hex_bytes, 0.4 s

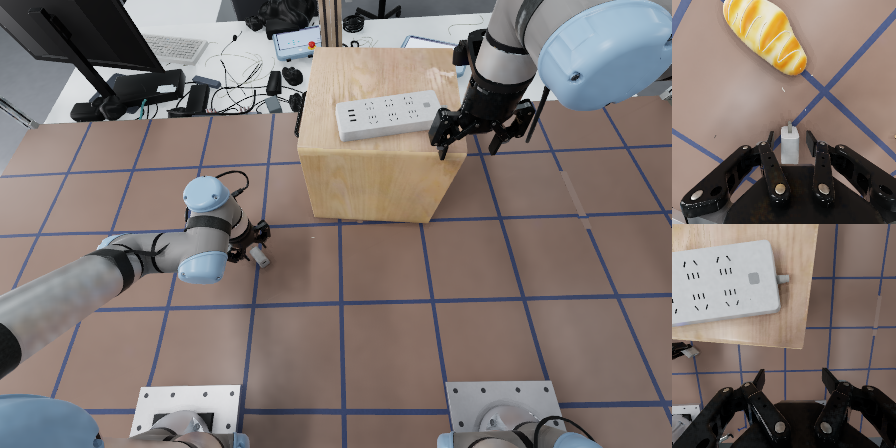R 222 435 344, 5 100 -4, 100 -5 4, 88. L -267 758 278, 0 100 0, 76 0 65, 55. Camera 796, -4 90 43, 100 5 0

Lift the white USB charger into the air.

8008008008008008000127FB80380C7FF80080CD49
